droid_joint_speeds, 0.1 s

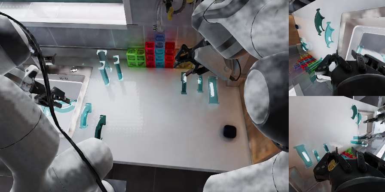R joints 5 -2 4 -139 48 131 -17, 470 -53 401, 0 57 -82, 18 81 56, 58. L joints 43 22 2 -130 -35 122 63, 372 451 247, 7 -58 -81, -10 80 -59, 58. Camera -106 -12 1117, 53 11 -84, 10 -99 -6

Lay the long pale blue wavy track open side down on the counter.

[0.00, 0.00, 0.00, 0.00, 0.00, 0.00, 0.00, 0.34, -0.28, -0.03, 0.07, -0.18, 0.14, 0.85, -0.40, 0.33]
